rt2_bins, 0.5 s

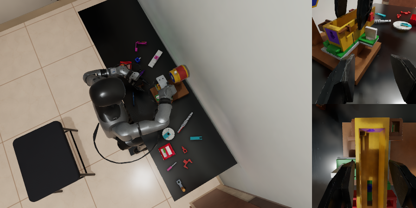R 308 34 106, -1 38 -93, 100 4 0, 44. L 220 102 103, 51 -83 -24, -85 -52 0, 45. Camera 87 -322 1257, 12 25 -96, 90 -44 0

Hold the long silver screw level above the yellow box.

0 129 125 146 128 126 126 113 128 128 128 128 128 128 109
